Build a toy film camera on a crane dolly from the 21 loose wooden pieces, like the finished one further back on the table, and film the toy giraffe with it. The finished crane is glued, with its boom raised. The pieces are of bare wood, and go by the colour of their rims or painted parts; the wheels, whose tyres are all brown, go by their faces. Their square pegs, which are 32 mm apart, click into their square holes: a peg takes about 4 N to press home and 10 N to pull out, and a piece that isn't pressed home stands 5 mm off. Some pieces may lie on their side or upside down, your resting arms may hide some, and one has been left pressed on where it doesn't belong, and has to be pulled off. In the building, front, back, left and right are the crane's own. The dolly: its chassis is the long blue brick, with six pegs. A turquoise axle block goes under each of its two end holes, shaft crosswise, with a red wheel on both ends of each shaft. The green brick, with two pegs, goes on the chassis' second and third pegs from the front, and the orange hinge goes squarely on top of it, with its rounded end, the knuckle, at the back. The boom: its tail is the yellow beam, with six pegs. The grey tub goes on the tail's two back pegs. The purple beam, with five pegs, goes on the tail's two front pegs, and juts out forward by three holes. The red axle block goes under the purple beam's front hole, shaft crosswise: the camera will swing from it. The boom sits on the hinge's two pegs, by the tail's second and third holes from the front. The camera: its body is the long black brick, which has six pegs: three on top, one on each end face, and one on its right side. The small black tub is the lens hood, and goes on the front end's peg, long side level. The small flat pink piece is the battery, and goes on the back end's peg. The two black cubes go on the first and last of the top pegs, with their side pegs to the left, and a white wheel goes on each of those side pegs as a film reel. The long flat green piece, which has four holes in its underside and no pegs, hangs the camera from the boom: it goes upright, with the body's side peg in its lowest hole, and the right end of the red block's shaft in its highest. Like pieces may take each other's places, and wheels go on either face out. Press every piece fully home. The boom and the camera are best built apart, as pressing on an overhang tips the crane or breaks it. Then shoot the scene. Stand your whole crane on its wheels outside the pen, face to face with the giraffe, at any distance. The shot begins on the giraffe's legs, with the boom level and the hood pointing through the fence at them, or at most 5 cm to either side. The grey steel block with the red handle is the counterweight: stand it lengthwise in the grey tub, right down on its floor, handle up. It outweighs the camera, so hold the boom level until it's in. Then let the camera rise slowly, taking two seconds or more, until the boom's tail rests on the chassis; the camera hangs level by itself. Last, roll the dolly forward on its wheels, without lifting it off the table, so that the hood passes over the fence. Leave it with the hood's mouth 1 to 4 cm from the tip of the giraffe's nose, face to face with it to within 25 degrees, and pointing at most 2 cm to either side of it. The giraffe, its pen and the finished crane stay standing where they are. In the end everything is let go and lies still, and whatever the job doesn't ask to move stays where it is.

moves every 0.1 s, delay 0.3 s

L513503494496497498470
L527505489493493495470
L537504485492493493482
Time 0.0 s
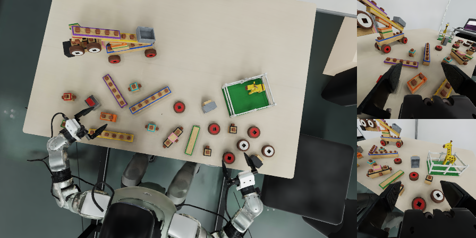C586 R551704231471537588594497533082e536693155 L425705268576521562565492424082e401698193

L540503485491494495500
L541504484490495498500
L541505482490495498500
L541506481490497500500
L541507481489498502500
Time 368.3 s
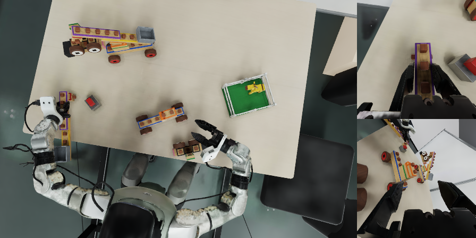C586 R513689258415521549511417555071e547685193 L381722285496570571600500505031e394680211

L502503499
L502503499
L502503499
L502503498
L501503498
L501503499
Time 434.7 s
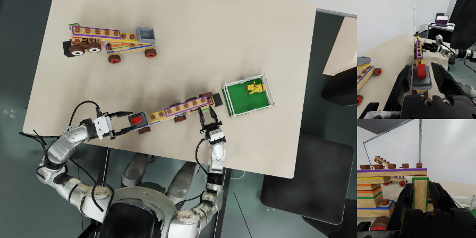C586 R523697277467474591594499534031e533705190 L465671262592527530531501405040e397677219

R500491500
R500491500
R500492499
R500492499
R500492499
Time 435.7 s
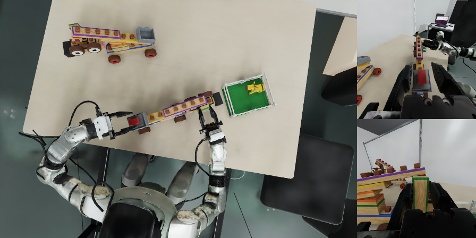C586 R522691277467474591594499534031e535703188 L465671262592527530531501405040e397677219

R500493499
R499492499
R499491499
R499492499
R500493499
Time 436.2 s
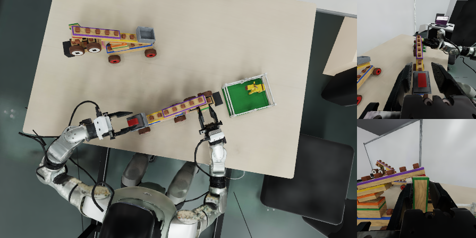C586 R521688276467474591594499534031e536702188 L465671262592527530531500405040e397677219

R500493499
R500494499
R499493499
R499493499
R499493499
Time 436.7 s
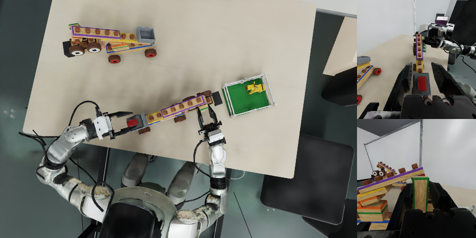C586 R521685276467473591594499534031e537701188 L465671262592527530531500405040e397677219

R499494499
R499494499
R499493499
R499493499
R499493499
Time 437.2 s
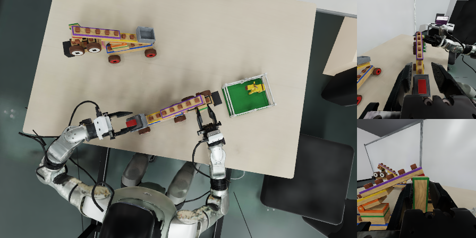C586 R519683276467473591594499534031e538701187 L465671262592527530531500405040e397677219

R499493500
R499493500
R499494500
R499494499
R499493499
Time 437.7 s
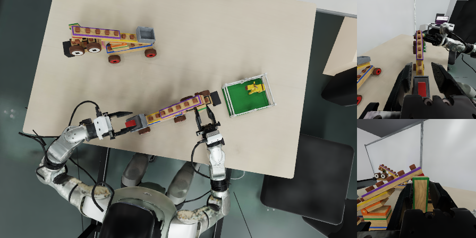C586 R518680275467473590594499534031e538700187 L465671262592527530531500405040e397677219

R500495499
R501498500
R502499500
R502499500
R502499500
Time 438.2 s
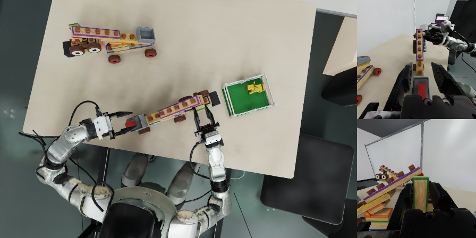C586 R517678275467474591594499534031e539699187 L465671262592527530531500405040e397677219

R502499500
R502499500
R502499500
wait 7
R500499500500500500521
R500499500500500500521
R500499500500500500518
hold
hold
hold
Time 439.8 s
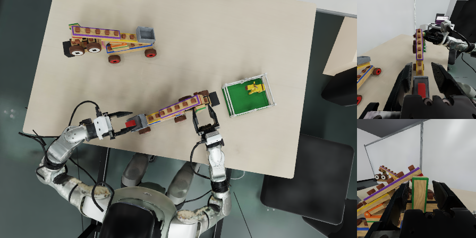C586 R518678275467473591594499534050e539699187 L465671262592527530531500405040e397677219

hold
hold
hold
hold
hold
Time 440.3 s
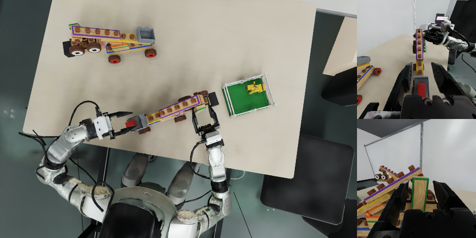C586 R518678275468474591594499534050e539699187 L465671262592527530531500405040e396678218

R501502494 L486505502501500498512
R504504488 L472511503501500497512
R506504484 L462512506503499496507
R507501481 L462510506506499495500
R508500478502499501500 L463513506506499495500
R509500477502499502500 L465516505505500496500
R509491487503497505500 L474525501504500496500
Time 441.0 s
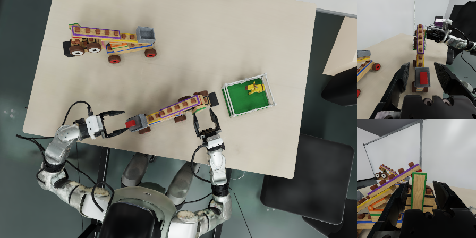C586 R520681270468475591594500533050e540699183 L454677263593522529530497405052e395683212

R509483498504495508500 L483533498504500496500
R509480504503495509500 L490538495503500495500
R509490504501498507500 L499540494503501496500
R505499502499499503500 L506541492502501497500
R503502501 L511541491502502497500
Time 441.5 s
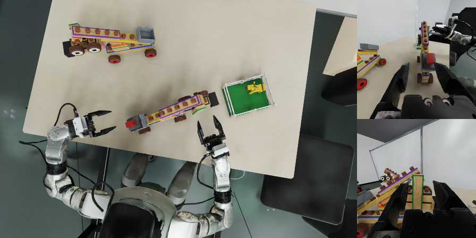C586 R523676266466468588592506538050e540698178 L443688263594512531532499405052e398693204

R502502500 L513541490502502497500
R502502500 L513538490502502497500
R502502500 L513533491501502498500
R502502500 L512527492501502499500
R502501500 L510516494
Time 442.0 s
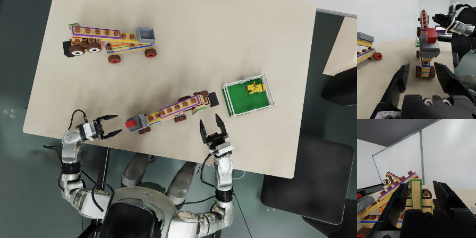C586 R524675266465468588592508539050e541698179 L446705260595505532532500405052e404702200

L511511496501502499500
L513508497
L514509497
L513507497501502499500
L512506498
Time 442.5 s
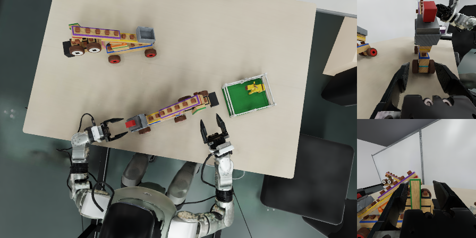C586 R524676266466468588592508539050e541698179 L449713259595503532532500405052e408706198

L512505498
L512505498500502498500
L512505498
L510503498
L507502497
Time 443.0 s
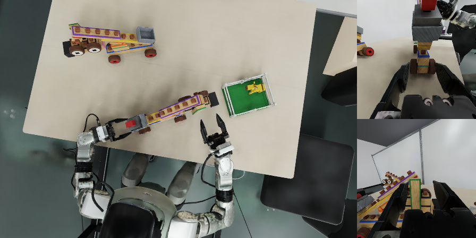C586 R524676266466468588592508539050e541698179 L452716259595502532532500405052e410708199

L506500497
L506499497
L506499497
L506499497
L505498498
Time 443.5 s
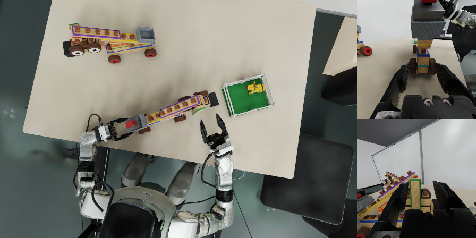C586 R524676266466468588592508539050e541698179 L453717259595502532532500405052e412708199

L503498499
hold
hold
hold
L509499502
